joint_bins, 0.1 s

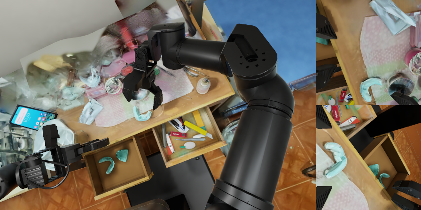R joints 98 -133 -73 -83 -32 -23 78, 355 -110 61, -49 41 -77, 65 76 -1, 106. L joints 69 109 49 -140 141 20 39, 279 93 79, 9 -43 -90, -23 -89 40, 52. Camera 178 -237 769, 22 9 -97, -36 -92 -16

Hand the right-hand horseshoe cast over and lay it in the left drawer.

129 127 128 130 128 127 128 253 128 128 128 128 128 128 128 122
